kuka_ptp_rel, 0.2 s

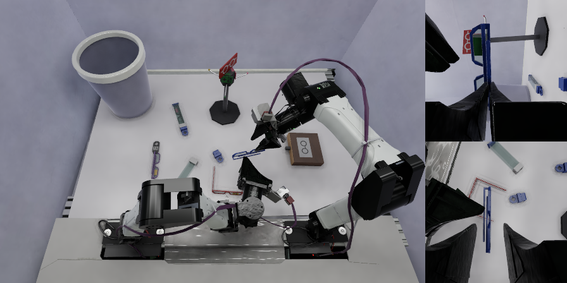R joints 19 88 83 -77 -57 -84, 229 -93 229, -21 80 -56, 96 28 4, 35. L joints -86 119 52 68 -71 95, 198 -74 167, 97 -26 1, 3 7 -100, 3. Camera -112 42 851, 49 0 -87, -1 -100 0

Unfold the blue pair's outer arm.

R: GRIP(34.3)
L: PTP_REL {A1 0.09, A2 0.06, A3 0.01, A4 0.29, A5 0.01, A6 0.15}
L: GRIP(0.0)
